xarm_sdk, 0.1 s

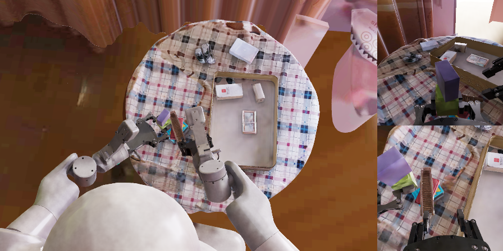R 392 1 100, 55 31 -77, 49 -87 0, 47. L 418 94 102, 74 -62 -25, -64 -77 0, 32. Camera 73 -50 1295, 28 6 -96, 20 -98 0
right.set_servo_cartesian([391.5, 0.5, 99.8, 179.7, -39.4, 29.8])
right.set_gripper_position(565)
left.set_servo_cartesian([418.4, 93.7, 102.4, -179.9, -75.7, -40.2])
left.set_gripper_position(386)

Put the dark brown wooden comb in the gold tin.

right.set_servo_cartesian([384.5, 9.6, 100.1, 180.0, -37.3, 29.7])
right.set_gripper_position(552)
left.set_servo_cartesian([416.1, 109.5, 103.4, -179.9, -75.9, -40.1])
left.set_gripper_position(300)
